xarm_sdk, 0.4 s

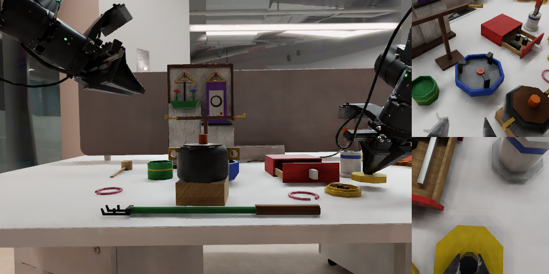R 463 -311 40, 56 11 -82, 19 -98 0, 12. L 407 123 189, 66 -63 -42, -69 -72 0, 28. Camera -32 -14 118, 100 3 -3, 3 -100 -2
right.set_servo_cartesian([463.5, -311.4, 40.0, -179.7, -34.6, 10.6])
right.set_gripper_position(121)
left.set_servo_cartesian([406.7, 122.5, 188.6, 179.7, -65.2, -43.4])
left.set_gripper_position(270)

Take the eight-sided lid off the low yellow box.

right.set_servo_cartesian([464.9, -312.1, 27.1, -179.8, -34.8, 11.1])
right.set_gripper_position(0)
left.set_servo_cartesian([406.9, 122.7, 188.6, 179.7, -65.2, -43.4])
left.set_gripper_position(276)
